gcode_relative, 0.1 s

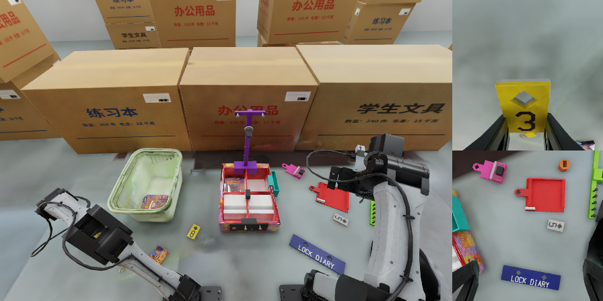R 251 -309 294, 43 -17 -89, -37 -93 -1, 98. L 190 565 61, -13 -14 -98, 70 -71 0, 33. Camera -71 69 822, 68 1 -73, -1 -100 -2

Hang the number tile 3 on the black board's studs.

T1 G91 G1 X0.0 Y0.0 Z0.0 A0.0 B0.0 C0.0 S98.2
T2 G91 G1 X-3.9 Y-6.5 Z14.7 A1.0 B-0.1 C4.2 S22.0
